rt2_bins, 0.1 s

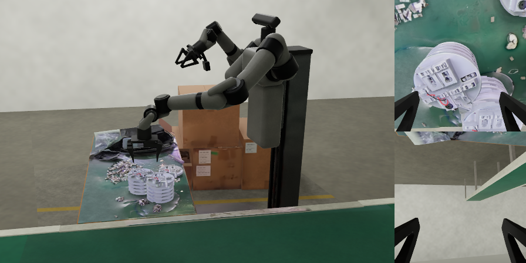R 280 -267 422, 80 -2 -60, 5 100 3, 89. L 537 62 125, 1 1 -100, -97 25 0, 88. Camera 920 1698 850, -32 -88 -34, -94 35 0

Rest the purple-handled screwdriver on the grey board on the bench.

0 128 128 128 128 128 128 2 134 132 128 128 128 133 0
